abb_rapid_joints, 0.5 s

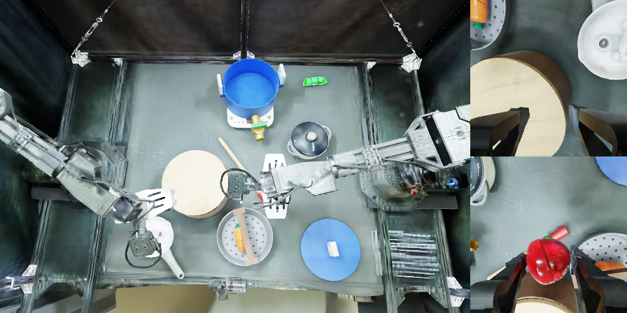R joints 12 9 3 -5 80 14, -64 -93 143, 11 -5 -99, -99 -1 -10, 51. L joints -33 -18 35 14 62 35, -112 203 151, 7 -26 -96, -25 93 -27, 38. Camera -211 12 924, 29 1 -96, 2 -100 0
T_ROB_R: MoveAbsJ [11.8,9.2,3.5,-5.4,80.1,14.0], vmax, fine, tool0;
T_ROB_R: g_MoveTo 50.6;
T_ROB_L: MoveAbsJ [-33.4,-17.7,34.8,13.9,62.3,34.7], vmax, fine, tool0;
T_ROB_L: g_MoveTo 38.4;

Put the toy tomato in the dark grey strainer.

T_ROB_R: MoveAbsJ [18.5,17.3,-5.5,-7.0,80.0,17.7], vmax, fine, tool0;
T_ROB_R: g_MoveTo 10.7;
T_ROB_L: g_MoveTo 38.5;
